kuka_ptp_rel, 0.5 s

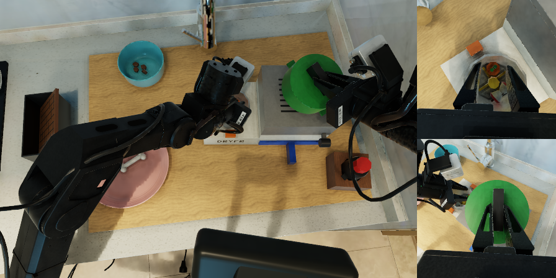R joints 23 94 -81 -2 12 -19, 481 -120 238, 64 57 -52, 67 -75 1, 14. L joints -38 122 -99 3 17 5, 496 27 86, 61 -30 -73, -45 -89 -1, 33. Camera 208 44 702, 30 4 -95, 13 -99 0

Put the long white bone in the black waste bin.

R: GRIP(0.0)
L: PTP_REL {A1 2.62, A2 -6.85, A3 2.81, A4 8.17, A5 -8.65, A6 14.64}
L: GRIP(32.4)
